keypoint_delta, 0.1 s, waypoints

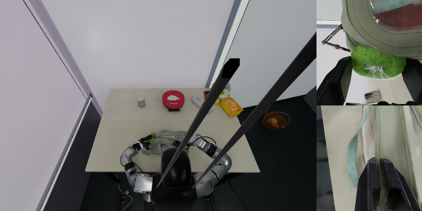R 88 885 372, -72 68 16, 23 2 97, 4. L -64 909 424, 74 27 62, -16 96 -22, 58. Camera 1042, -1 78 62, 100 2 0

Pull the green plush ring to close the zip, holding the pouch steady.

R499497502496501486504501518 L492480503502495499501507496
